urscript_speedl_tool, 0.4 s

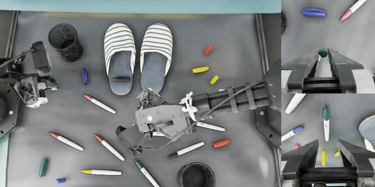R 76 710 156, 33 90 28, -65 0 76, 30. L -266 701 239, 43 89 15, 31 1 -95, 12. Camera 784, -1 96 28, 100 1 0

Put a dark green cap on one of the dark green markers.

speedl(in_tool([0.002, 0.000, 0.000, 0.00, 0.00, 0.00]), a=5) # right
rq_move(139) # right
speedl(in_tool([0.002, 0.000, -0.001, 0.00, 0.00, 0.00]), a=5) # left
rq_move(255) # left
